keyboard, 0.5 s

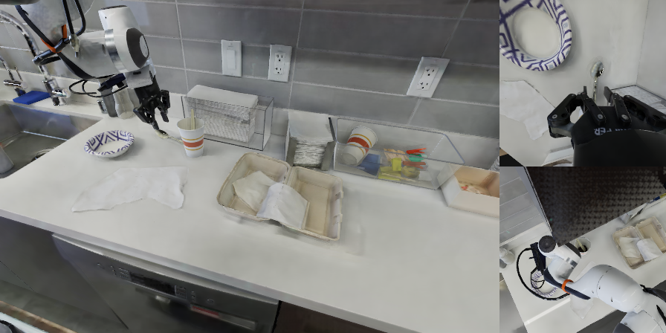R -300 416 756, 10 99 11, 46 -14 88, 46. Camera 667, 2 62 78, 100 -3 0

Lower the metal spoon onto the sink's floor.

> x1
